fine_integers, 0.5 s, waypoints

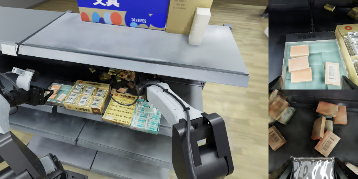R 428 -35 53, 72 10 -69, 12 -99 -1, 50. L 260 385 96, 84 -3 -54, -4 -100 0, 69. Camera -76 -99 557, 68 16 -72, 23 -97 0
42785,-3465,5250,-28273,-1616,-12184,5048,25984,38497,9629,27405,-617,15001,6947

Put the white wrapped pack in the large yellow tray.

39678,4278,10460,-22200,-7737,-15006,3684,25994,38480,9647,27395,-622,15006,7050
